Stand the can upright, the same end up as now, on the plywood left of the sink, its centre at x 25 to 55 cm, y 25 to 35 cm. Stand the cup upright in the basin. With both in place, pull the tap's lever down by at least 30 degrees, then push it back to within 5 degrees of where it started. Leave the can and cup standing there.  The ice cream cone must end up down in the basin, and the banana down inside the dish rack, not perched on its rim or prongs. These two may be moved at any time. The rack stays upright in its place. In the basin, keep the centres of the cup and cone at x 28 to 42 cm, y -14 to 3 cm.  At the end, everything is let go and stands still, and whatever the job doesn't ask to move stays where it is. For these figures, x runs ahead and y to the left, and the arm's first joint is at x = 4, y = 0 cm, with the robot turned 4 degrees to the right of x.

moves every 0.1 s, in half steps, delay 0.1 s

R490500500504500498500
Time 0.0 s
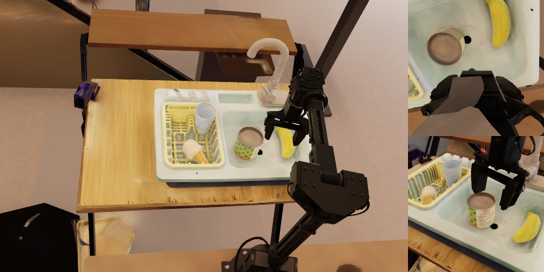C553 R570661371495598483401498516052

R481500505508500496500
R461510505515500497500
R451520505518498496500
R456516504514496495500
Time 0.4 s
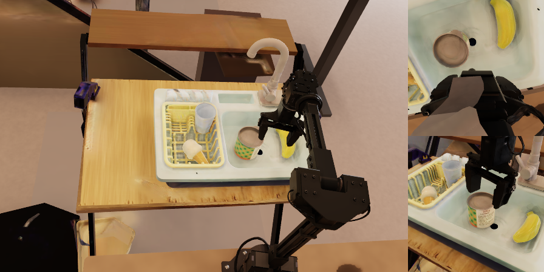C553 R566662371497599489402499518052

R469518504510498497500
R478522506510498497500
R484520505507498498500
R485516503
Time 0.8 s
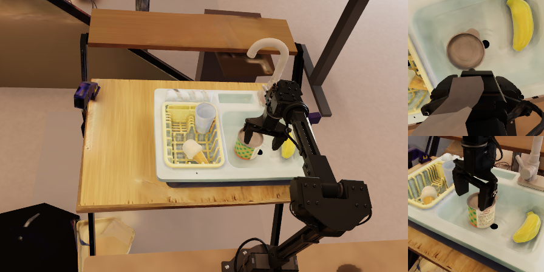C553 R560666371498600496401499517052

R488512506504498498500
R490512507505500496500
R492506507
R496508505
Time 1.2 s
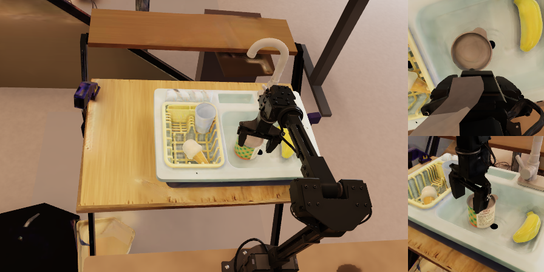C553 R557669371498600498402498518052

R496510505
R495514506504498498500
R497508508
R499502504
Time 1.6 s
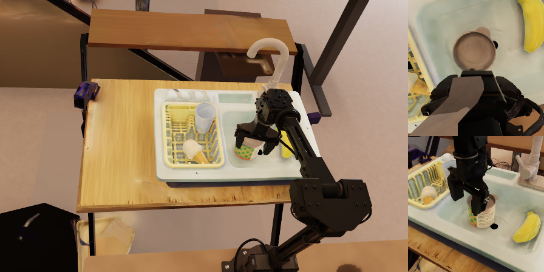C553 R556671371498600499402498517052

R501500506
R500500507
R500500507
R500500507
R500500507
R500500507
R502500504
hold
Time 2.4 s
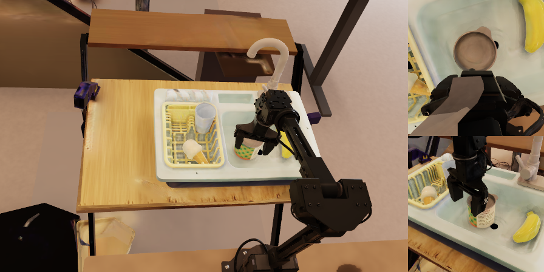C553 R556671371498600499401498517052

hold
R500508503
R500514503
R500530500
R501548498
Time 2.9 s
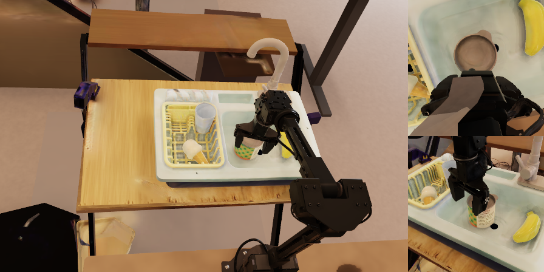C553 R556672372498600502401498517052

R502542507
R503528515
R505514526
R506508528497496500500
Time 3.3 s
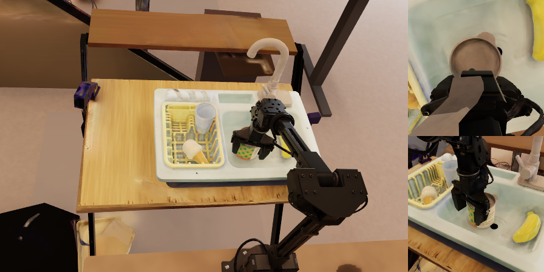C553 R556680373499600500401499517052

R506502522
R505504514
R506504515
R508502516498496499500
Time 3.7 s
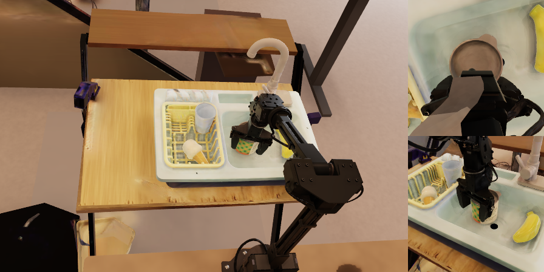C553 R556680377499600501401499516052

R506502515
R507502508
R508502506
R507502510497496500500
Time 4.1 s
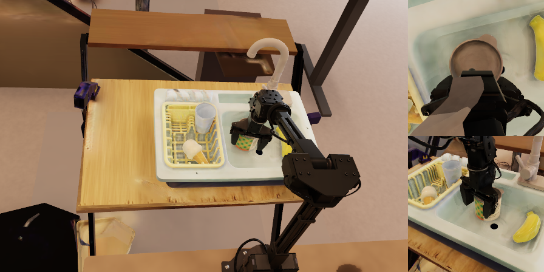C553 R556680380499600501401499514052

R506502505
R506504499
R504502498
R504502498
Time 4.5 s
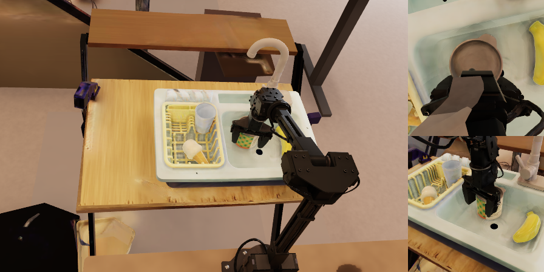C553 R557680381499600502401499513052

R505502496
R504502498
R506502499
R505502496
R504502498
R504500498
R504502498
R504502498
R504502498
R504502498
R504502498
R504502498
R505502496
R506502499
R506502499
R504502498
R504500498
R504502498
R504500498
R504502498
R506500499
R505504504
R507506508
R507512508
R507514508
R505510506
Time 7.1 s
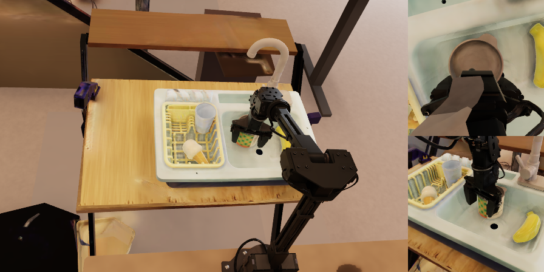C553 R557681382499600500401499513052

R505510506
R505514504
R505514504
R506514502
